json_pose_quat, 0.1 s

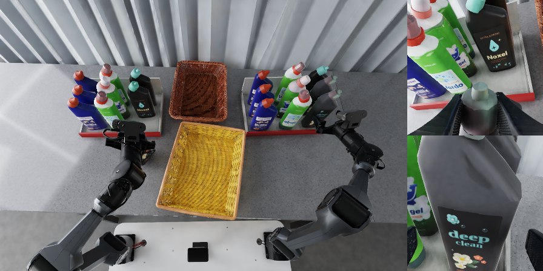R 449 -507 151, 90 19 -39, 19 -98 -3, 97. L 347 223 240, 82 25 -51, 6 -93 -36, 30. Camera -4 -8 926, 44 -1 -90, -2 -100 1
{"right": {"position": [0.449, -0.507, 0.151], "rotation": [0.063, -0.830, -0.073, -0.550], "gripper": 0.097}, "left": {"position": [0.347, 0.223, 0.240], "rotation": [0.176, -0.866, 0.060, -0.463], "gripper": 0.030}}

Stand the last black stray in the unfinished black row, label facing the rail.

{"right": {"gripper": 0.098}, "left": {"position": [0.348, 0.223, 0.262], "rotation": [0.172, -0.855, 0.056, -0.486], "gripper": 0.000}}
